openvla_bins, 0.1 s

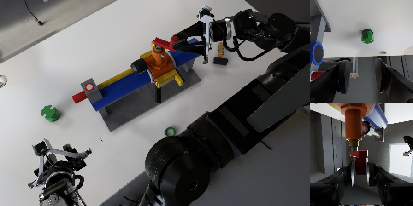R 61 -181 645, -98 10 17, 3 93 -38, 26. L -267 142 622, -37 -30 88, -85 48 -20, 38. Camera 852, 0 -37 -93

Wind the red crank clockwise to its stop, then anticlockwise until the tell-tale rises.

125 130 124 128 131 126 36 128 128 128 128 128 128 119
